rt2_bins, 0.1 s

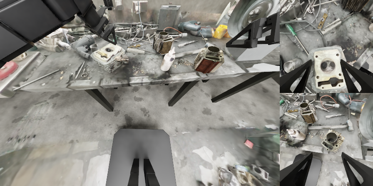R 520 -327 183, 62 17 -77, 26 -97 0, 79. L 647 186 121, 32 -31 -90, -66 -75 2, 76. Base. Camera 215 24 333, 50 1 -87, 2 -100 1

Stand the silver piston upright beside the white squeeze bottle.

0 128 128 128 128 128 128 52 133 140 128 130 129 129 62 128 128 128
